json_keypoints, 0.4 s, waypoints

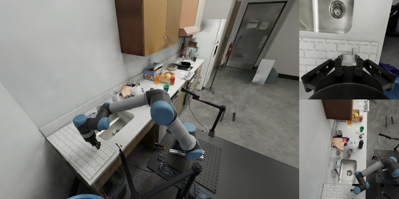R 535 462 212, 0 -7 -100, -100 -7 0, 43. Camera -75 686 984, 44 -70 -57, -85 -53 0
{"arm": {"points": [534.5, 471.2, 331.3, 566.2, 464.3, 211.6, 503.6, 460.2, 211.7]}}

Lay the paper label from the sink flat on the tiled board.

{"arm": {"points": [526.6, 490.9, 299.9, 539.0, 483.2, 180.2, 516.0, 481.7, 180.1]}}
